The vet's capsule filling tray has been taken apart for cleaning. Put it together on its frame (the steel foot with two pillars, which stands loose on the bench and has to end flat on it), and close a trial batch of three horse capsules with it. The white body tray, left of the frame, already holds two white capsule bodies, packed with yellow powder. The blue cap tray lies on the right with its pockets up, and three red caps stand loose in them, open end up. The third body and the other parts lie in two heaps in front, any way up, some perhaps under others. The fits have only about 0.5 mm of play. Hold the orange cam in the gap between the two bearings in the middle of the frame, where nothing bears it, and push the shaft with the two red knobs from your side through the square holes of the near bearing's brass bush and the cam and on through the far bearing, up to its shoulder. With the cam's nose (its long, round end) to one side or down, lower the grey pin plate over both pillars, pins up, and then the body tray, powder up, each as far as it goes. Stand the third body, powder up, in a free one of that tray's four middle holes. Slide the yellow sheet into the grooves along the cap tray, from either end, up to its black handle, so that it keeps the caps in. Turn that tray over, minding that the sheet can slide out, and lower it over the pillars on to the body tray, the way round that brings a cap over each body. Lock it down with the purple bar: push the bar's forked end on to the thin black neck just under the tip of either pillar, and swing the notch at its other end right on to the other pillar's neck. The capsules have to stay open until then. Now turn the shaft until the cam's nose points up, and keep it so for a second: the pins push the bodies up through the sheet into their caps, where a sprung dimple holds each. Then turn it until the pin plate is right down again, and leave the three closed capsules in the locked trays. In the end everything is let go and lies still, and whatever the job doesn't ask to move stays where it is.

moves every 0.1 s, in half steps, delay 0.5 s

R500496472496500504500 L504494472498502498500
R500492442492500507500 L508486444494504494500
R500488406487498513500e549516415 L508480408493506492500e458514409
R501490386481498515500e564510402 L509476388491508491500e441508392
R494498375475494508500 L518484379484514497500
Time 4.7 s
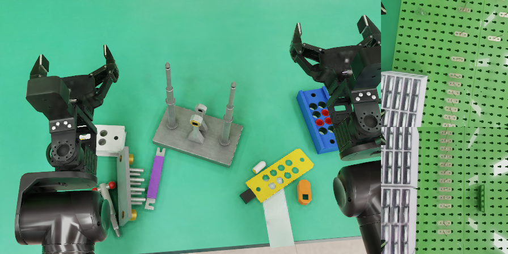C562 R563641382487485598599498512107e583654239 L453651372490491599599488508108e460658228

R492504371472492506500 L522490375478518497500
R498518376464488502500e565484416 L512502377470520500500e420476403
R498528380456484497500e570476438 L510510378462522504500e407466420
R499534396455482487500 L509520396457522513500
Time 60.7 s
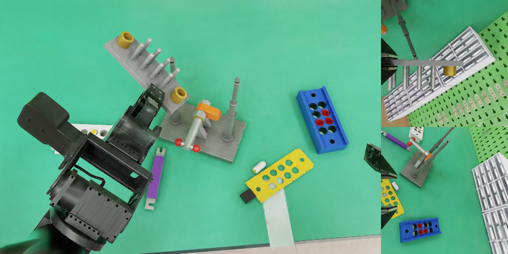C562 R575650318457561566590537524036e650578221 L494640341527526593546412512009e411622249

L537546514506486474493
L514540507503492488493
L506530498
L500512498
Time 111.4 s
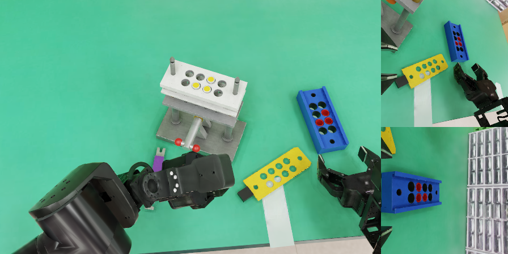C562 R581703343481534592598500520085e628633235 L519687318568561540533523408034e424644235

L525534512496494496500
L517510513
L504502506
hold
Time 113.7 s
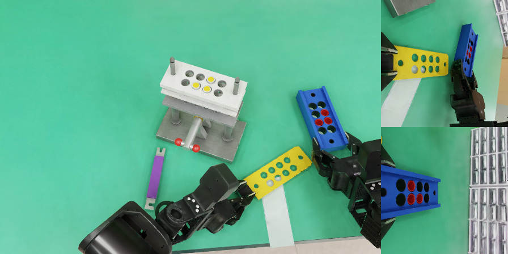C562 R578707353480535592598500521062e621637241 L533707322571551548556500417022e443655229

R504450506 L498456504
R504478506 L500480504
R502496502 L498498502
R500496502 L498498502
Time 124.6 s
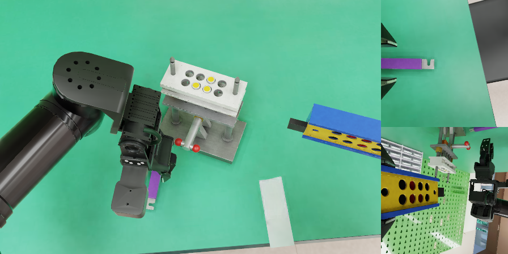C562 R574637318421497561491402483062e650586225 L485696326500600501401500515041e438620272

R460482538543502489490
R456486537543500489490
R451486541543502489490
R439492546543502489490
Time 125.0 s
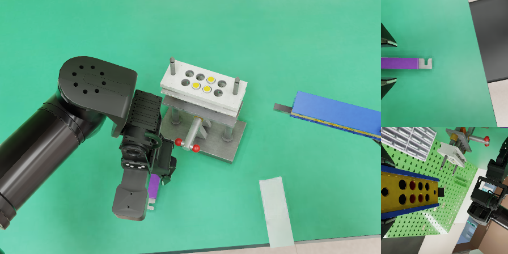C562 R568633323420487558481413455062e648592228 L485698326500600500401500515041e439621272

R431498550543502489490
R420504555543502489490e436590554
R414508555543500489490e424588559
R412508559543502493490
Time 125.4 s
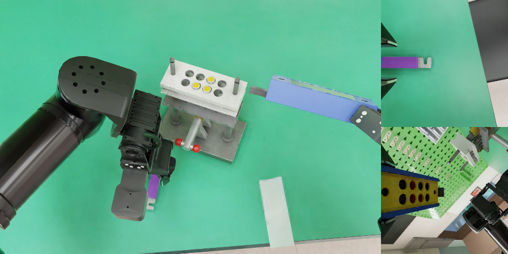C562 R559632330418479553473433431062e644605235 L485698326500600500401500515041e439621272

R410508558543502491490
R408506556543500491490
R408506556543500491490
R431514544530500494490
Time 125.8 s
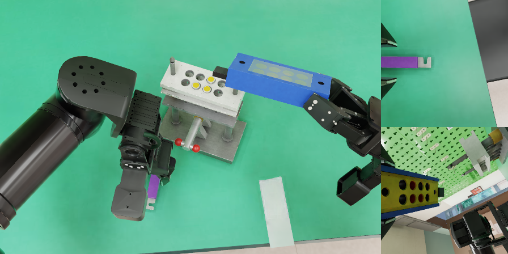C562 R543634339415473545467460414062e633619245 L485698326500600500401500515041e439621272

R452522527520500497490
R479522515510502499490
R492516505
R500504502
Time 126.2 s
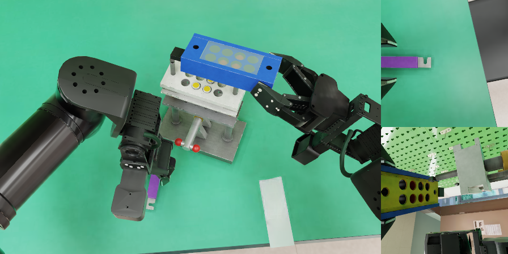C562 R526638350412469537464491407062e615631257 L485698326500600500401500515041e439621272

hold
hold
R502496500
R504496500
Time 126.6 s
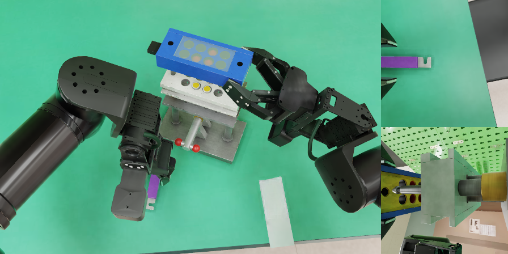C562 R520642353412467534464499407062e603635263 L485698326500600500401500515041e439621272

hold
hold
hold
R502508502
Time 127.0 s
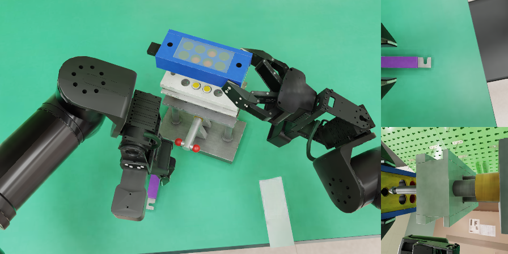C562 R520643353412467534464499407062e602635263 L485698326500600500401500515041e439621272

R504516502
R502512502498502502490
R500508502
R500510500
R498514500
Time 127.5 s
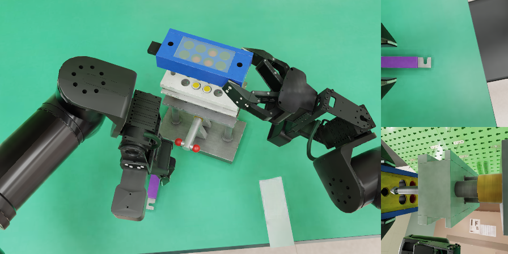C562 R520643353412467534464500407062e602635263 L485698326500600500401500515041e439621272

R498516502
R498518502
R500518502
R500514500
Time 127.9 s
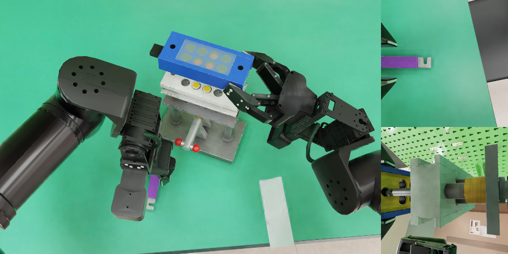C562 R520646353412467535464499407062e600636263 L485698326500600500401500515041e439621272

R500516500
R502518500
R502516502
R502516500
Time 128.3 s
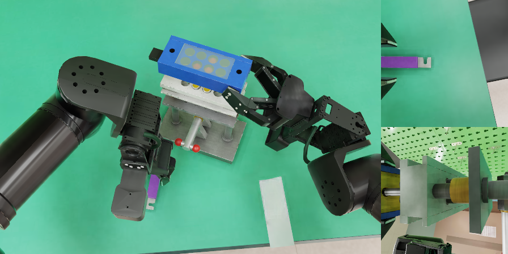C562 R520649353412466534464499407062e597637263 L485698326500600500401500515041e439621272

R502516500
R502514500
R502516500
R502518500
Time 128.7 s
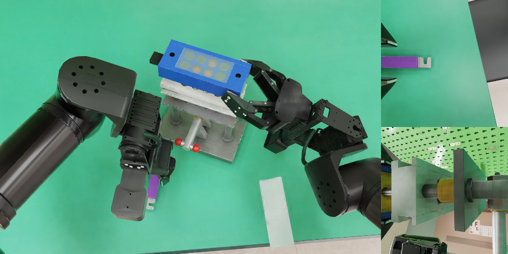C562 R520651353412466535464499407062e594638263 L485698326500600500401500515041e439621272

R502518502
R502516502
R500512500
R500506500
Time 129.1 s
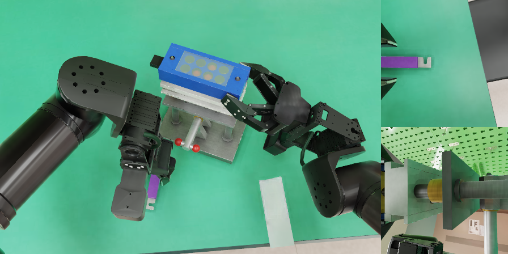C562 R520653353413466534464499407062e592639263 L485698326500600500401500515041e439621272

hold
hold
hold
R502502500500500500515 L502520500
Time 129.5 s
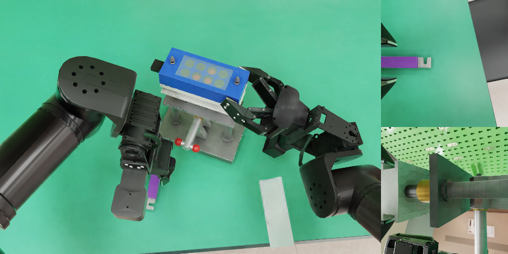C562 R520656353412466535464499407062e589639264 L485698326500600500401500515041e439621272

R502502500500500500514 L502540500
R500502500500500500513 L500546498
L500544496
L500534496
L500528496
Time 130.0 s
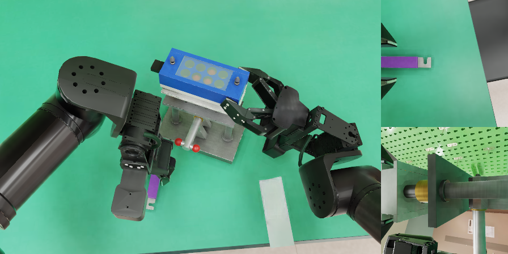C562 R520656353413466535464499407063e588639264 L485699326500600501401500515041e440621272

L500516496498498500460
L500506496498498500460
L500502498500498500472
L500502498500500500482
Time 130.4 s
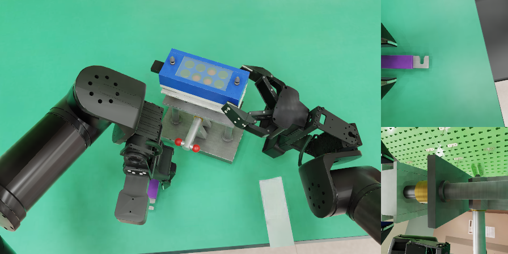C562 R520656354413466535463499407075e588640264 L485707326500600500401500515041e442622273

L500502496500500500482
L500502498500500500482
R516506495 L500488498
R529512490 L500478498
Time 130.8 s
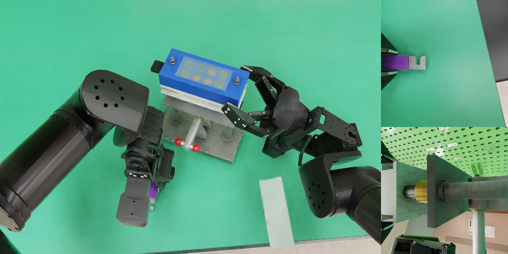C562 R520656354413466535464499407075e588640264 L485709326500600500401500515020e443622273

R526512494 L500480502
R520508495 L500478504
R516504495 L500474504
R516504497 L502474506
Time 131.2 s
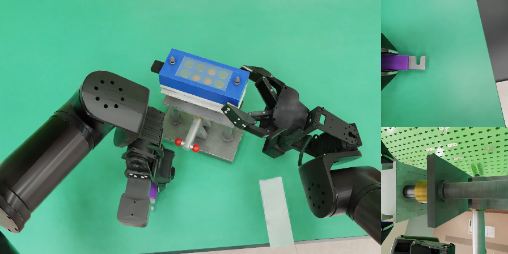C562 R521657353412466534464499407075e588640263 L485708326500600500401500515020e443622273

R512504497 L500478504
R512504497 L500480504
R512504497 L500480506
R514504499 L502480506
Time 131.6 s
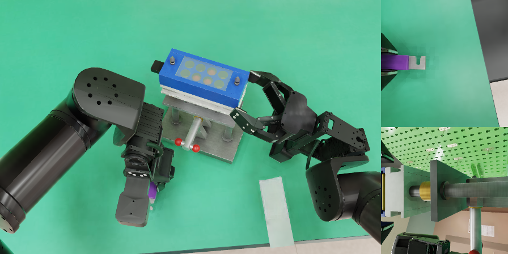C562 R525658352413466534464499407075e590640262 L485704325500600499401500515020e441622272

R510502499 L500482506
R508502501 L500488504
R506502500 L500492504
R504500500 L500494504
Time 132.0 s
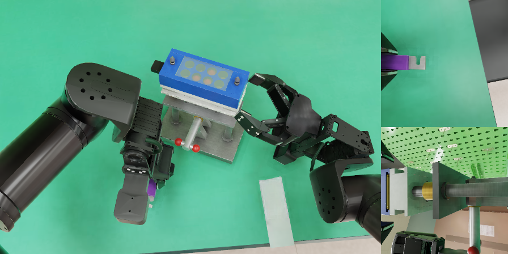C562 R527659351413466535464499407075e591641262 L485701325500600499401500515020e440621272

R504500500 L500496504
L500496504
L502496504
L500498504
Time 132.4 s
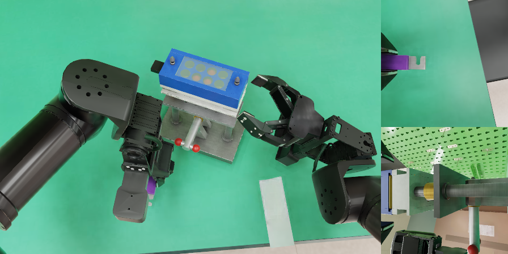C562 R527659351413466534464499407075e591641261 L485700325500600500401500515020e439621272

L500498502
hold
hold
L512470497504488498490
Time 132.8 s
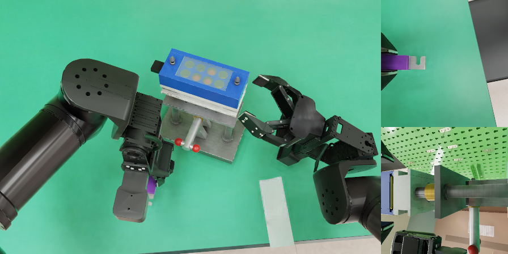C562 R528659351413466535464499407075e592641261 L485699326500600500401500515020e439621272

L523440491508478497490
L537410482512470495490
L543392479514462495490
L555382489515454491490
L558384502511448491490
L561392518506446492490
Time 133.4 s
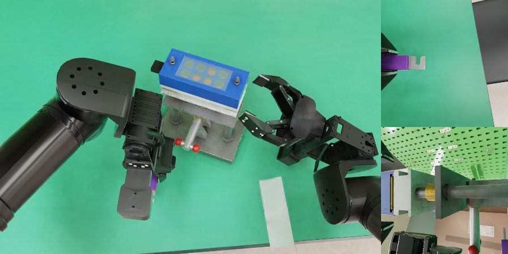C562 R528659351413466535463499407075e592641261 L487692326500600503400500506020e436622270

L566400530503446492490e543464543
L565412550498444494490e558444558
L558420566496446498490
L557442586488444497490
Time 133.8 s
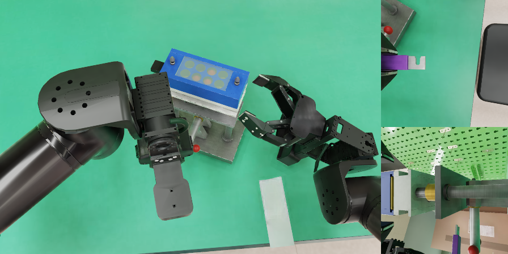C562 R528659351413466535463499407075e592641261 L496669325500599513404504471020e432622268

L554458600484444497490
L539486583488458497490
L529508556492474497490e571442521
L510520525494486500490e529460512
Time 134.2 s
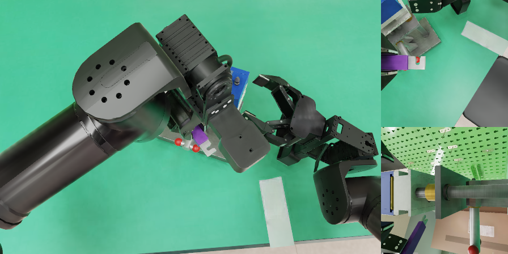C562 R528659351413466535463499407075e592641261 L508652334500599511425507434020e443616276

L495514512500494504490
L498510502
L500506500
L500504498
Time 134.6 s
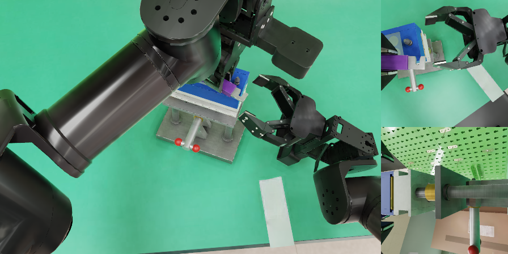C562 R528659351413466535463499407075e592641261 L517649350502600500448501415020e460605283

L500504498
L500504498
L500504498
hold
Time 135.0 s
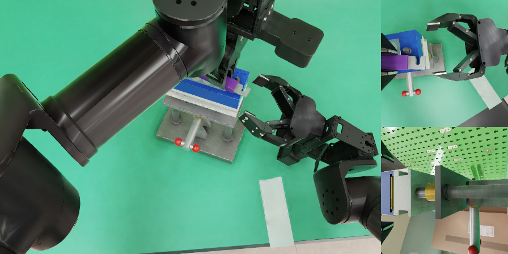C562 R528659351413466535463499407075e592641261 L516650351500600501450501413020e463602284

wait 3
L496504502
L494506504
L494508504
L496508502e494478506
L498508500e494474506
L494504502502500506490
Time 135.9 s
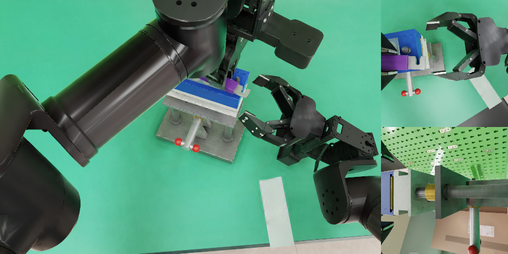C562 R528659351413466535463499407075e592641261 L516651351500600500450501414020e463602284

L500500500500500500490
L500500500500500500490
hold
hold
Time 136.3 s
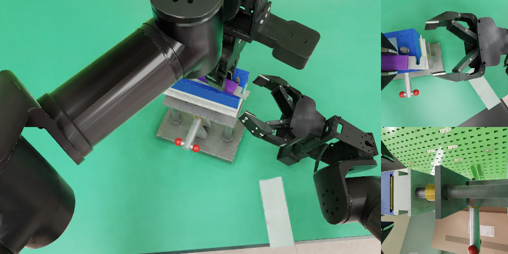C562 R528659351413466535463499407075e592641261 L517652351501600500450501414020e462600284

hold
L494500502
L488500505
L484500507500498504490
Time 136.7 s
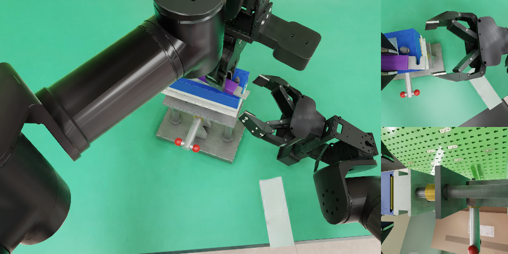C562 R528659351413466535463499407075e592641261 L516652351501600500449501414020e462598285

L486500507e496476504
L488500505e494474504
L484498507
L486500507
L487500509
L485500511
L483500511e494480502
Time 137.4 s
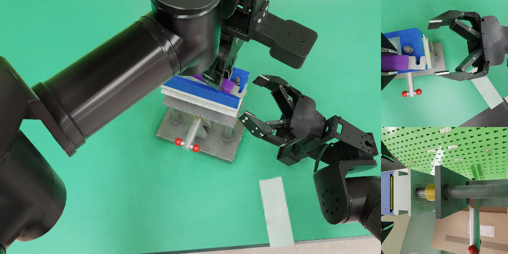C562 R528659351413466535463499407075e592641261 L515652352500600500450500414020e461597285

L481500511e492478503
L481500513
L490498507
L494500506
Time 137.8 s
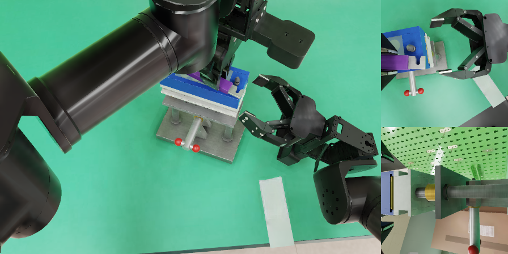C562 R528659351413466535463499407075e592641261 L514652352501600499449499414020e460594285

L494500504
L494498504
L496498504
L496500504
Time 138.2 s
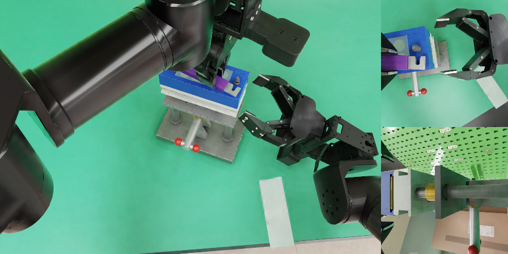C562 R528659351413466535463499407075e592641261 L513652353500600500450500414020e460593285

L496500504
L496500504
L500500506500492500490
L503500510500484500490
L505500512500480500490
L503500512500482500490
L503498512500482500490
L503498512500482500490
L501500508500490500490e514488501
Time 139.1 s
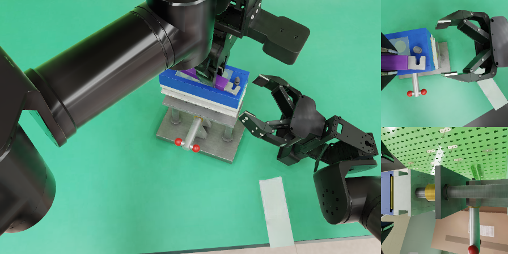C562 R528659351413466535464499407075e592641261 L513652354500600500454500411020e462593285

L500500506e504488500
L498498506
L500500504
L500500504
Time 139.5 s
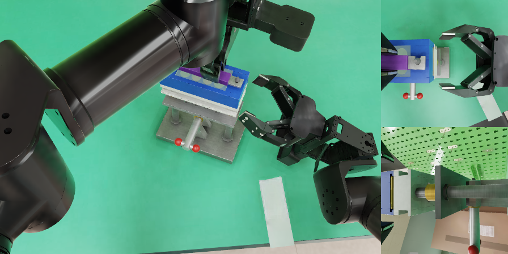C562 R528659351413466535463499407075e592641261 L514652356500600499466499406020e466592285

L500500504
L500500504
L500500504
L500498504502498500514
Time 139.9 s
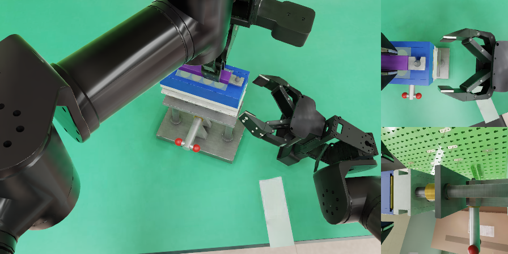C562 R528659351413466535464499407075e592641261 L514652356500600499467499406020e467591285

L500498504502498498513
L500482504502500498511
L504466498
L495464488502494494500
L479472477505486488500
L470478470505486486500
L472478466505486486500e416488491
L451486445510474477500e377506474
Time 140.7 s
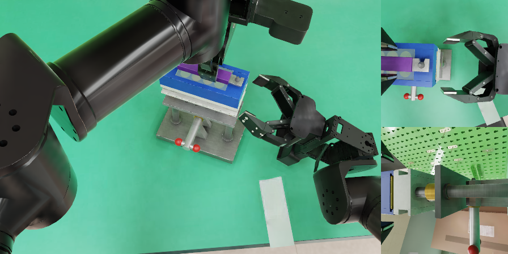C562 R528659351413466535464499407075e592641261 L513650357499600500467500405032e464590285

L422488427516462469500
L425502421514456465500
L443514424512458465500
L460524431514458463500
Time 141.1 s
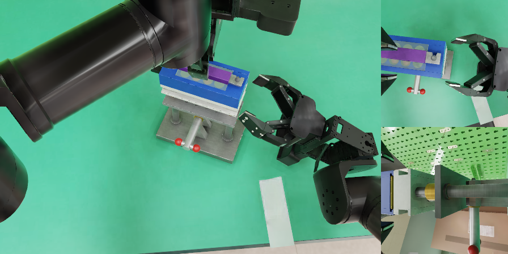C562 R528659351413466535464499407075e592641261 L508645352508600504479505402032e448590283

L464530438514456463500
L483532449508468468500
L492530463504476476500
L496526472505478480500
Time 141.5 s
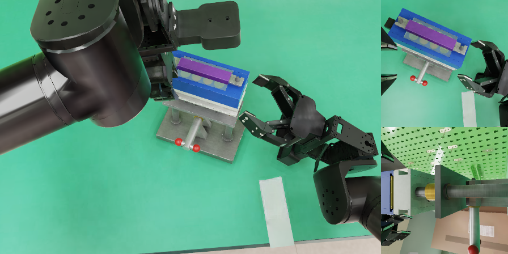C562 R528659351413466535464499407075e592641261 L493644339526594522512519403032e426600273

L498522474507478480500
L500538468508468472500
L500548468512456467500e522598399
L510564469510452463511e552614375
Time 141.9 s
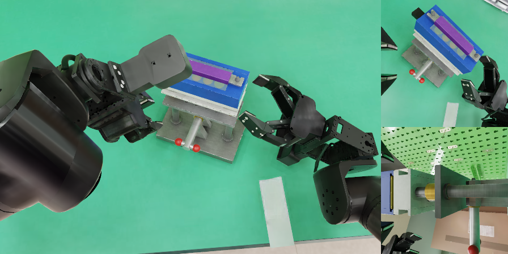C562 R528659351413466535464499407075e592641261 L487649331536585538541522411032e418620259

L518568475513452461511
L538590474509454460525
L549598483510456463520
L552598495506464468523
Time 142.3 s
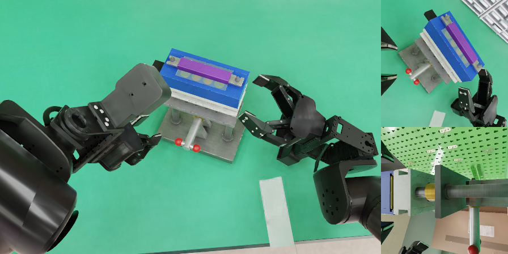C562 R528659351413466535464499407075e592641261 L487656327540571558567521428034e423639241

L550594505502472474514
L535560518501486486509
L523540521496498496500e507502518
L507510520e490498523
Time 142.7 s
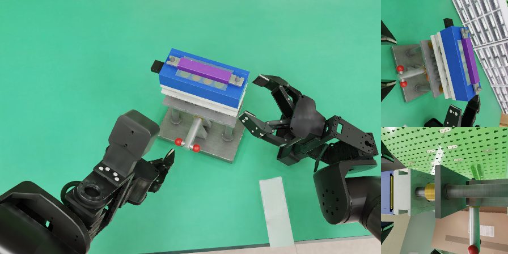C562 R528659351413466535464499407075e592641261 L492668327534554577588510454057e435654221

L499498510
L500496502
hold
hold
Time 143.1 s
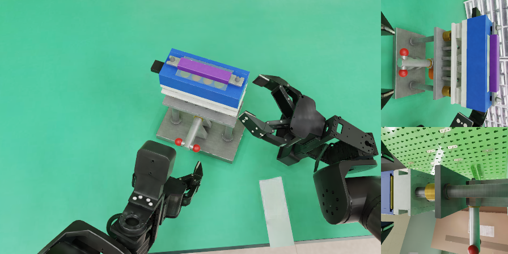C562 R528659351413466535464499407075e592641261 L500682329531550581594500465071e445658210

L507506516502498502500
L514516533504498506500
L518520537504500506500
L516518535e497496540
L512514529e492494534
L507510522
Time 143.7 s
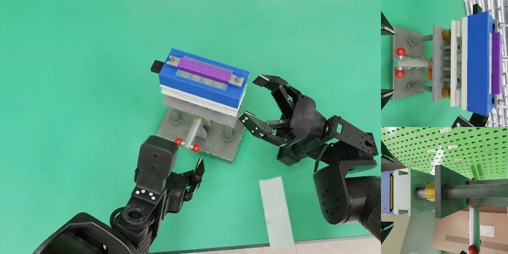C562 R528659351413466535464499407075e592641261 L500682332530550581594501465071e445658214

L503504512502500502460
L502500504502500502460
L502500502500500500460
L502500500500500500460
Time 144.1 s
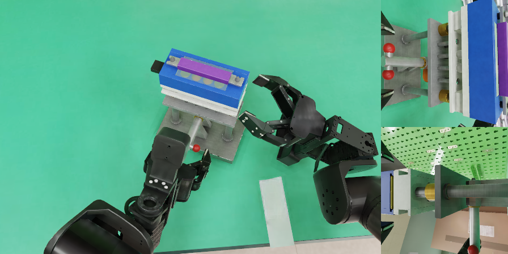C562 R528659351413466535464499407075e592641261 L503686338528550582594504465071e446658219

L502500500500500500460
L502500500500500500460
hold
hold
